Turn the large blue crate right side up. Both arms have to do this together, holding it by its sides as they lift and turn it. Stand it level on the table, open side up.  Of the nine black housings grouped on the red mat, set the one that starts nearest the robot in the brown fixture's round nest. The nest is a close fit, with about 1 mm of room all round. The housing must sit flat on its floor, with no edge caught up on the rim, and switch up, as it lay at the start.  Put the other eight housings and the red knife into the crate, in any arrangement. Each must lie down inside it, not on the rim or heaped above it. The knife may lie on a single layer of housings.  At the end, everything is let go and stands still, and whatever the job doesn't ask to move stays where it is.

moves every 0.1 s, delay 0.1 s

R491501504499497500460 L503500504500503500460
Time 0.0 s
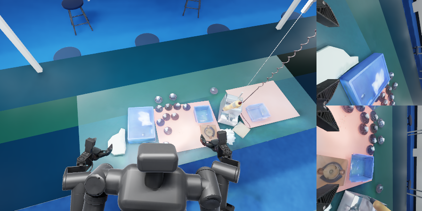C560 R591779359487558580598497518108e577768236 L424782347528559576593501464109e422744218

R483502507499494500460 L506501508500506499460
R472502512499488501460 L508501512500510498460e465497517
R466503514498483501460 L509501514500513497471e458495521
R465501516499479501460e535491515 L506502514500516498488
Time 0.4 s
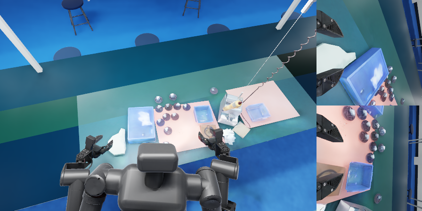C560 R583780362477559577595498530067e582767239 L427782351538558572589499454069e414745222

R466501516499478501460 L508502515501517497495
R468503515499479500460 L509502516501517497500
R466503515500478500464 L510502516501517497500
R465503515500478500476 L510502516501518498500
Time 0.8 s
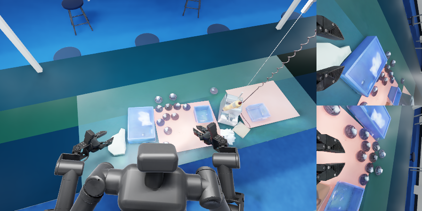C560 R568781367454560565582500558017e594763247 L430783356556556561575496434061e400744233

R466504516499478500490 L510503516501518498500
R463504516499478499500 L510504518501518499500
R463505517500479499500 L511505519500517500500
R460506517500480498500 L512506521500516502500
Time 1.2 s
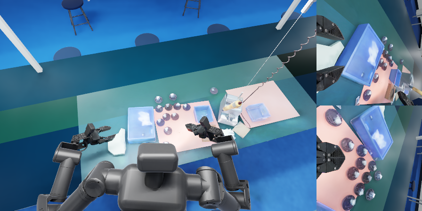C560 R553783372436561548560501580000e604760260 L434784362571553545556496417061e389744248

R459507517499480497500 L514507522500516503500
R457507518500480496500 L515510522499515506500
R458508519500481496500 L515512523499514508500
R457511518499481495500 L515513522499515508500
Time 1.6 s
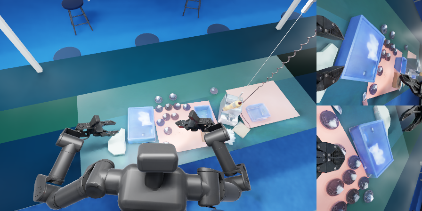C560 R537787378428564528536500593000e605757279 L440787371576558529537497407061e381741268

R457511518500481495500 L514515521499514508500
R457513518500481495500 L512516520500513508500
R457516518500482496500 L512515519501513507500
R462515517500485497500 L510513517501511505500
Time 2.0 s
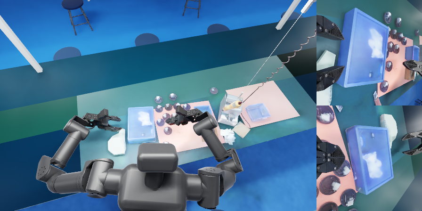C560 R520793383428569508510499599000e599755298 L444794378573567513518499402061e380739286

R467514514500488498500 L510511515500508504500
R476510511500492498500 L507509512500506502500
R482507508500494499500 L506507509501505501500
R491503505 L503504505
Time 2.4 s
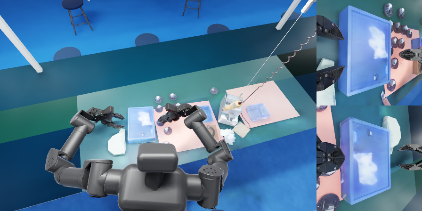C560 R508798388430571497495499600000e589754309 L447799384571571505507500400061e384743296

R497501502 L502501502
hold
hold
hold
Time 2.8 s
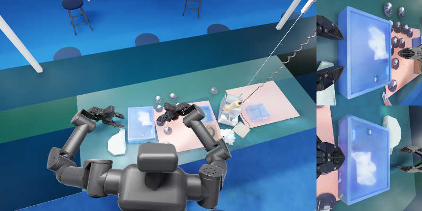C560 R507799389430571496494499600000e587753311 L448799385570571504506500400061e385743298

hold
R498510500 L502510500
R496519500500501500500 L504519501
R495523498 L506523500
R494522497 L505520501
R494516498 L505513501
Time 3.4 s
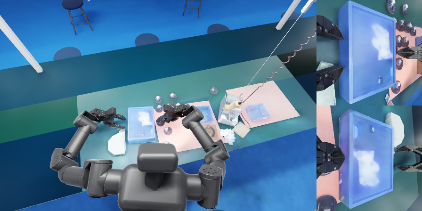C560 R506804389430571497494499600000e586755310 L449805385570571504505500400061e387746298

R494511498 L504508501
R494504499 L503503501
R495501499 L503500501
R495497499 L504496501500500499500
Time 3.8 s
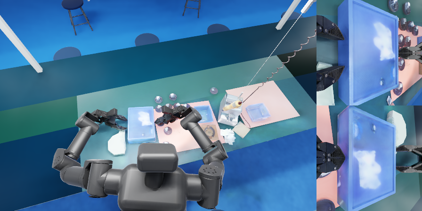C560 R503808388430571497494499600000e584756310 L451809385570571504505500400061e389748299

R494495498499500501500 L506494500
R493492498500499502500 L506492499500501499500
R492488497 L508488499
R491485497 L508485499
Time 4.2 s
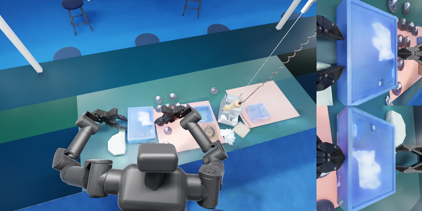C560 R503807388430571496494499600000e583756310 L451808385570571504506499400061e389748299

R491484496500498502500 L510483499501502497500
R491481496500497502500 L509481499501502497500
R491479497500498502500 L509479499501502497500
R490484497 L509483499
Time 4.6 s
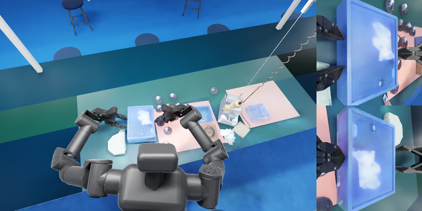C560 R503803388430571496494499600000e584755311 L451804385570571503506499400061e388747299

R491491496 L509490498
R491495495 L509494497
R491495495500498502500 L509495497
R491495495500498502500 L509495497
R491495495500498502500 L509495497
R491495495500498502500 L509495497
R490495495 L509495497
R490495495 L509495497
R491496495 L509495497
R491496495 L509495497
R490495496 L509495497
R490495496 L509495497
R492489499504498502500 L510488501504502498500
R494482503508497503500 L512481506509502498500
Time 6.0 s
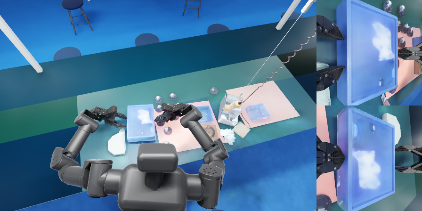C560 R503800389430571497494499600000e585755311 L451801385570571504505500400061e388746299

R498471508515496503500 L515470511516502498500
R499465511519495502500 L516464514520502498500
R500462512522494501500 L517461515522503498500
R501462512523494501500 L517461515523503498500
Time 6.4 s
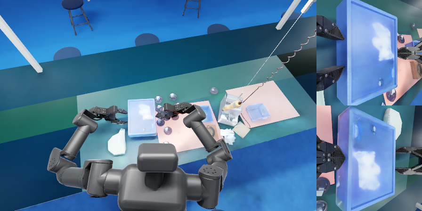C560 R505790395429570510491477597000e589754309 L454791392570569519505522403061e385745296

R502464510524494500500 L518463512524502499500
R501467508524494500500 L517466510525502499500
R501473505524494499500 L517471507525502499500
R501477504525494498500 L516475505525502499500
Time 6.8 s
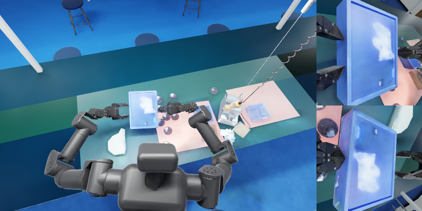C560 R509776401429564529485446583000e595752306 L457778399568560542504554416061e384744291

R501482500525494497500 L516480500525502499500
R500485498525494497500 L516483497525502499500
R500491494525494497500 L516489492525502499500
R499493491526493497500 L515491489525503499500
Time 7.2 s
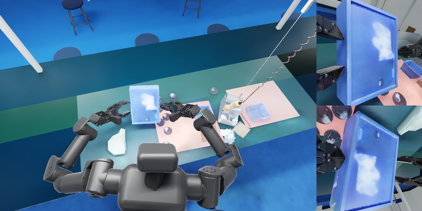C560 R512770405429553547478420556000e601751301 L460771402567543561502581441061e384746285

R498497486525491497500 L514496484524504499500
R496498483524490498500 L513497481524505499500
R495501480522489498500 L512500476523506499500
R494501477521487497500 L511500474523508499500
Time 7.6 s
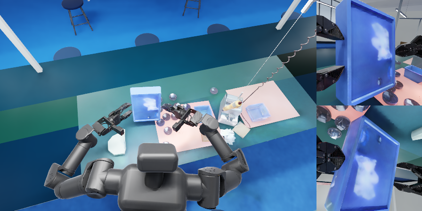C560 R515769402427537557470407522000e606750294 L463769399568519571499597475061e386749277

R493501475520486497500 L509500472522510500500
R492501474519485497500 L508499471522511502500
R491501473517484497500 L507499471521513503500
R490500473516483496500 L506498471520514504500
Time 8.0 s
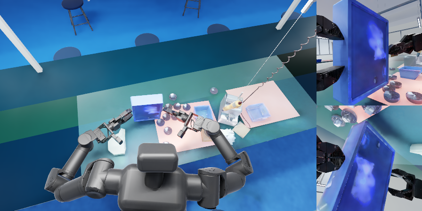C560 R516769396419525553464408488000e610748291 L464769390576499565494599508061e386750274

R489499473515483495500 L505498472519514506500
R489499474514483495500 L505497472518515507500
R488499475513483495500 L504497474517515509500
R487500476512484494500 L503497476517515510500
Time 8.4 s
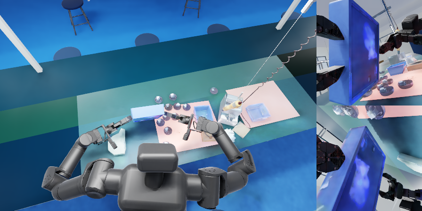C560 R515770388411522540462417460000e612745293 L465769380587493548487592536061e383746276

R487500478512485494500 L503499477517516511500
R487500479512485493500 L503500478516516511500
R487503480511485492500 L500501481516515512500
R488504481510486492500 L499502482516515513500
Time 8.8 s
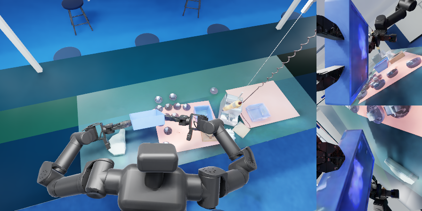C560 R514773381407526527462430439000e613742295 L465771372596502528481578559061e380740280

R489505484510487492500 L499506483515514514500
R489507484511487491500 L498508485515514514500
R488510486511487491500 L498511487515513514500
R488511488511488490500 L498512489515513515500
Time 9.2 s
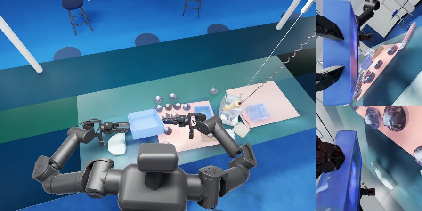C560 R512777377408535518464444425000e613740298 L462776367597518514478562575061e377734283

R487513490511489490500 L498516491515512515500
R487514491512490490500 L498517492515511515500
R486517493512490489500 L498521494515510515500
R486519494512491489500 L498523496515509515500
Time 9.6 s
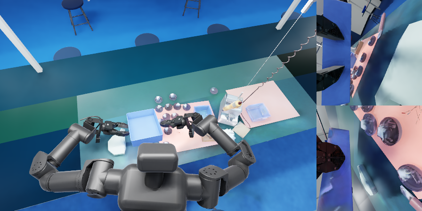C560 R510786374414550512468466412000e612739301 L459785364590543505478536591061e375729286

R485519495512492489500 L499524497514507514500
R485519495511492489500 L499524497513506513500
R485518495510493489500 L499524498512506512500
R485519496510494489500 L500524498512505512500
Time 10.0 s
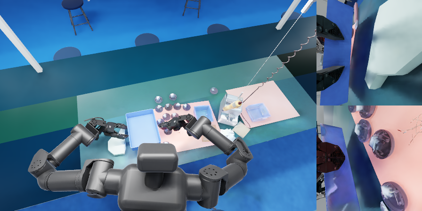C560 R508796373424564514472487405000e609739304 L456797365578562508480513597061e374727287

R487518496507495493500 L503521498509503508500
R488517495504496496500 L505519496505503504500
R490515496502498499500 L507516496
R491511497 L507513498
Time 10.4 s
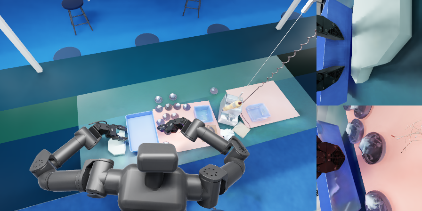C560 R507806373432571517475499403000e607741306 L454807365569571513482500598061e375729286

R493508498 L506508497
R494506498 L505506496500501498500
R493501498 L505502497
R493498497 L505500497
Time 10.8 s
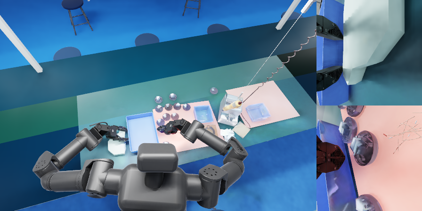C560 R507810373432571517475500403000e606742305 L454811366570570513482499598061e376732286

R493496497 L505498497
R493496498 L505497498
R493496498 L505497498
R493496498 L504498498
R493496498 L504498497
R493496498 L504498497
R493496497 L504498498
R493496497 L504497498
R493496498 L504497498
R493496498 L504498498
R493496498 L504498498
R499496499501500501500 L500498498500500500500
R504497501501500500500 L495498499
R506492501 L493492499
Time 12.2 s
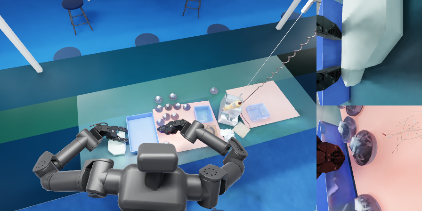C560 R507810373431571518475500403000e607742305 L454811365570570513482499598061e376731286

R508487502 L490489500
R509475502 L489478501
R510468502 L490469501
R508467500491502505540 L490466501500499505500
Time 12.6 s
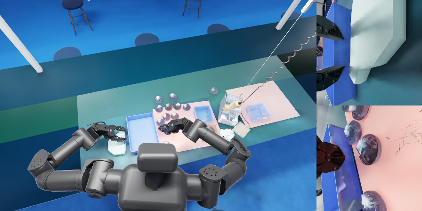C560 R509803373431570517475499403000e609739305 L452804364571569513482500598061e373722287

R508472497482504510540 L490469499499499508500
R510473497474508514540 L488470496499499510500
R510470495469511516540 L484472493498498512500
R510470496468513518537 L479476488498497513500
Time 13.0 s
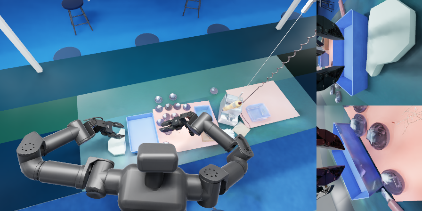C560 R511791370421562501472466410042e610736306 L449790364564575514479500598061e372693295

R510471496469515520527 L477476487499497512500
R510476495469516521514 L476482486499497510500
R511479495469516522500 L477487487499497509500
R511482497469515523500 L482492489499498506500
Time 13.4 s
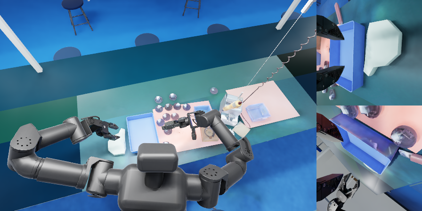C560 R513778367406535496474423442074e609738305 L441782357552584513475500597061e377671293

R511484497469515524500 L486493492500499504500
R509486498468515524500 L492496496
R510489498467514524500 L496499499
R511492500465511523500 L498500500
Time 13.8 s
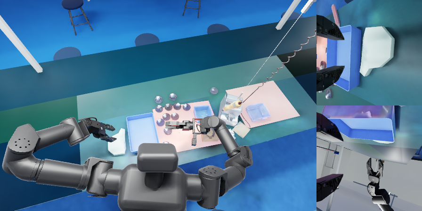C560 R516770367400506505493402481074e609743300 L438780354549586514474499597061e380665290

R511495501463509522500 L497500500
R511501502461507519500 L497500501
R512509500460505517500 L497500501
R511518501458502512500 L498500501
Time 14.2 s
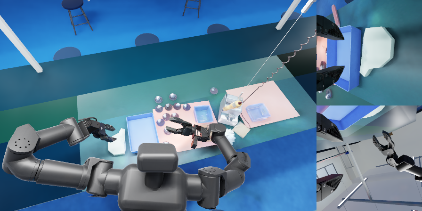C560 R521764369405481525528412538074e609748294 L437780354549586513474500597061e380665290

R508526503456500507500
R504530504457499500500
R502533504457499495500
R500533503463503488500
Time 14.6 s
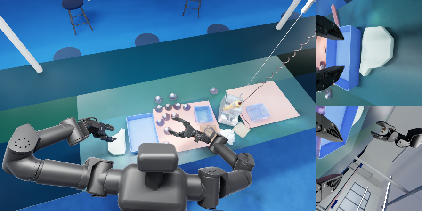C560 R524772372407491536534444576074e614744290 L437780354548587514474499597061e380665290

R499531503468507483500
R500527503471514481500
R500524503474519479500
R499524501477523480500
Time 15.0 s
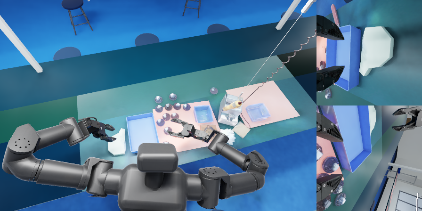C560 R525789375418537544540482590074e623730286 L437780354548587514474499597061e380665290

R498523501478526481500
R495520498480523487500
R493514499484518492500
R497513502490510496500
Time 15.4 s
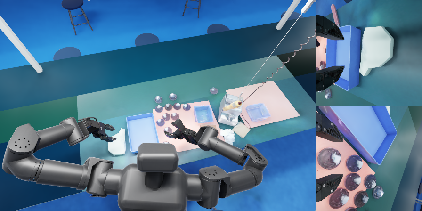C560 R525800375447568551566496575074e621729291 L437780354548587514474499597061e380665290

R498513503495504499500
R503509503497502499500
R502504500
R502500501
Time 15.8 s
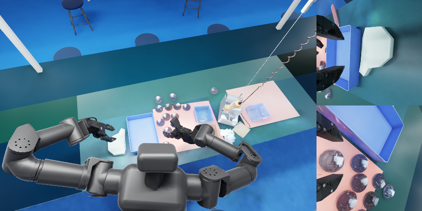C560 R524804376452573548571500570074e618733296 L437780354548587514474499597061e380665290

hold
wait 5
R501510499
R502520497
R499524496
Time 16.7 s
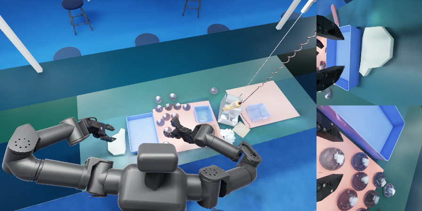C560 R525805376453574549571499570074e618733296 L437780354548587514474499597061e380665290

R498522497
R497516499
R497512500
R497506500500500501479
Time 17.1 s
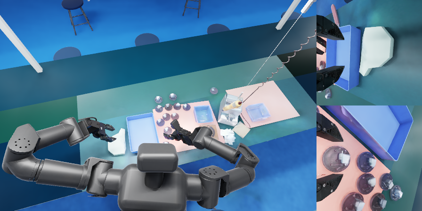C560 R526814376453574549571499570074e616737295 L437780354548587514474499597061e380665290

R498502499500500501479
R498500499500500501483
R498500499500500501492
R498500499500500501492
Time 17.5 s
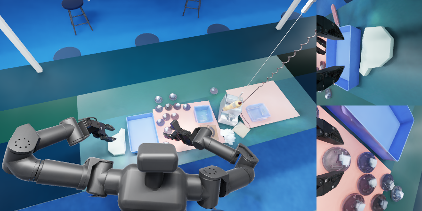C560 R525815376453574548571499570063e616737295 L437780354548587514474499597061e380665290

R499500499500500500491
R499491500
R499481500
R499464502
